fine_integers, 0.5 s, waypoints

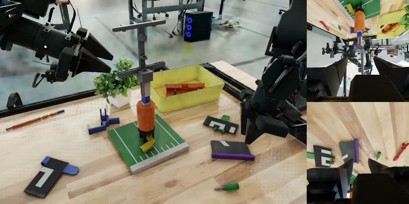R -123 -218 80, 1 27 -96, -83 54 15, 36. L 74 49 249, -35 -84 -41, 93 -37 -1, 63. Camera -391 168 452, 75 -37 -55, -45 -89 0
-12262,-21794,8007,-13955,26418,3558,3594,7446,4941,24872,18432,12511,-12019,6278

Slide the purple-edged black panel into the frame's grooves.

-12394,-23520,7538,-14731,26560,2640,3656,7431,4945,24883,18436,12508,-12029,6368
